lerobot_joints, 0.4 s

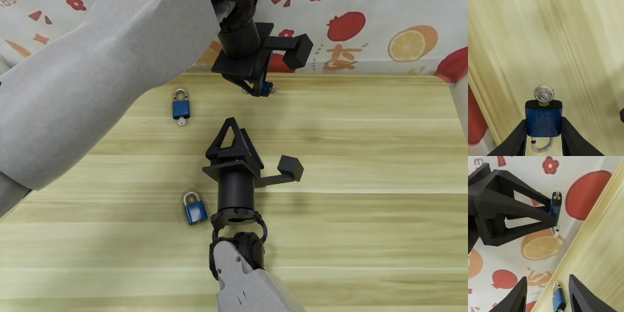R joints 14 -5 25 94 -69 26 2, 528 -46 77, 100 3 1, 2 -39 -92, 37. L joints 38 9 -47 -71 -41 17 85, 611 -82 94, -5 -30 -95, -93 36 -6, 29. Camera 242 -56 561, 44 2 -90, 3 -100 -1
{"right_j1.pos": 14.0, "right_j2.pos": -5.3, "right_j3.pos": 24.8, "right_j4.pos": 93.9, "right_j5.pos": -68.6, "right_j6.pos": 26.2, "right_j7.pos": 2.0, "right_grip.pos": 41, "left_j1.pos": 38.4, "left_j2.pos": 9.3, "left_j3.pos": -46.7, "left_j4.pos": -70.8, "left_j5.pos": -40.5, "left_j6.pos": 16.7, "left_j7.pos": 84.6, "left_grip.pos": 33}

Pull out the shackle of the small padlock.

{"right_j1.pos": 15.6, "right_j2.pos": -6.3, "right_j3.pos": 25.1, "right_j4.pos": 95.6, "right_j5.pos": -68.0, "right_j6.pos": 26.5, "right_j7.pos": 2.4, "right_grip.pos": 42, "left_j1.pos": 45.1, "left_j2.pos": 9.4, "left_j3.pos": -55.9, "left_j4.pos": -64.8, "left_j5.pos": -41.0, "left_j6.pos": -12.9, "left_j7.pos": 85.8, "left_grip.pos": 0}
